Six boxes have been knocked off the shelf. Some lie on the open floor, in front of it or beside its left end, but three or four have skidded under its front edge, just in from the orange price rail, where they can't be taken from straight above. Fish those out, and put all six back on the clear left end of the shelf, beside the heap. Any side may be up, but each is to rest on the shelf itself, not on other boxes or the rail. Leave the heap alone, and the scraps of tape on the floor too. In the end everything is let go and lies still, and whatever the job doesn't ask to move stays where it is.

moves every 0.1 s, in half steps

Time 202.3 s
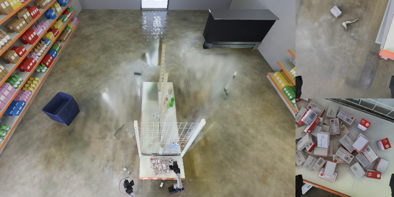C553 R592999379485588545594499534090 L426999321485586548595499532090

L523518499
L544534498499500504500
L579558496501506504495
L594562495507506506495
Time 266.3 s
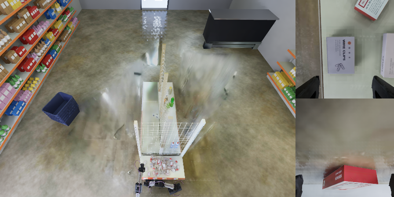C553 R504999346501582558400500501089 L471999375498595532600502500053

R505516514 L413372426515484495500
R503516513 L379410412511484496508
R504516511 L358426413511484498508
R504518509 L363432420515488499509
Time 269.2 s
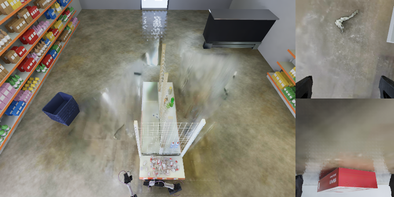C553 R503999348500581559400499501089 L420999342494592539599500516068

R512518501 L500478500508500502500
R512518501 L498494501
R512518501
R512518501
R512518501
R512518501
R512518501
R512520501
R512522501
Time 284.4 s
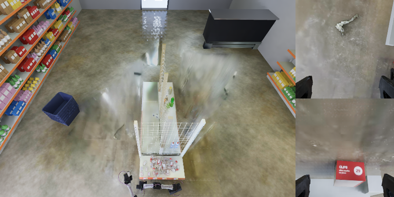C553 R477999336502583556400502501074 L420999342493591541599500516068

R493522537
R494530550
R500532553
R501528548
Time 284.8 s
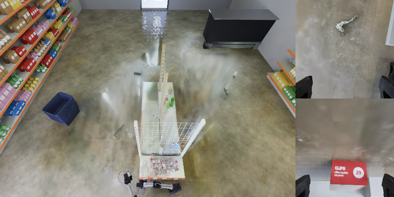C553 R477999342502583556400502502074 L420999342493591541599500516068

R499524533
R495522519
R497526512
R500530510
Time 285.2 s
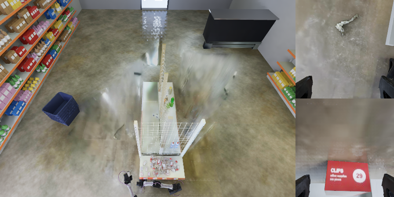C553 R476999345502583556400501501074 L420999342493591541599500516068

R502524511
R500516510
R498510510
R500510508
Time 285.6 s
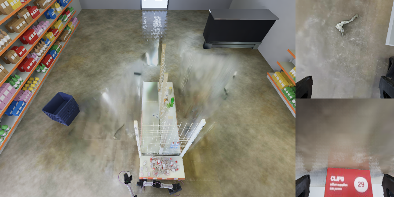C553 R476999346502583556400501501074 L420999342493591541599500516068

R501510506
R501510506
R501510506
R501510506
R501510506
R501510506
R503510507
R501510506
R501510506
R501510504
R503510505
R503510505
R503510505
R503510505
R503510503
R503510503
R503510503
R503510503
R503510503
R503508503
R503508503
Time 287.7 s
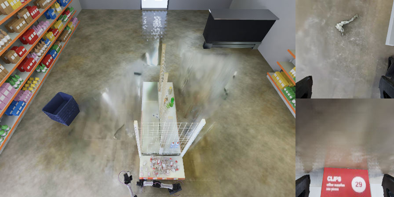C553 R476999346501583556400501501074 L420999342493591541599500516068

R503510503
R504512501
R504512501499500498460
R506512501499500498460
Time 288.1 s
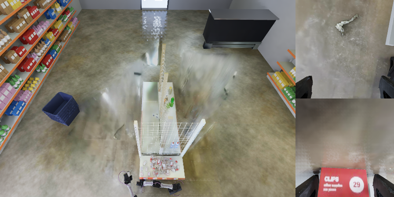C553 R475999347500582557400500501047 L420999342493591541599500516068

R508512500499500498460
R509510498499500498463
R509512498497500497464
R509512498497500497464
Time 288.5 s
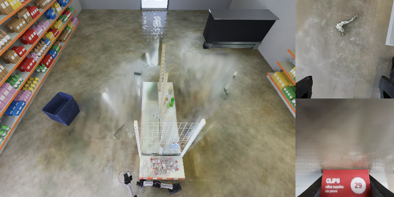C553 R475999347500582557400500501037 L420999342493591541599500516068

R509510498497500497464
R509492478
R510474457
R515450426
R519426402
R520394379
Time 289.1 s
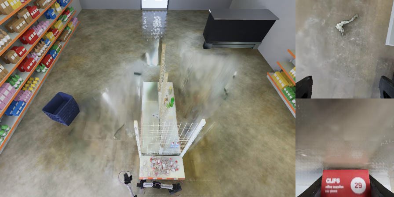C553 R478999339504582557400504500037 L420999342493591541599500516068

R511362373
R513336402496504507490
R518328430496506507490
R527324473495508503490
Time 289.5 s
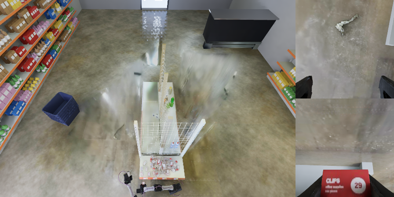C553 R479999323501582557400502498037 L420999342493591541599500516068

R531322509494508501490
R530322540494506501490
R529322560493504503490
R531336579493502503490
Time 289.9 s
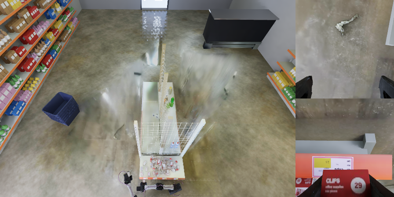C553 R481999330502583556400502502037 L420999342493591541599500516068

R531352587494500501490
R529398585492498498490
R529436579492494498490
R527488570492494498490
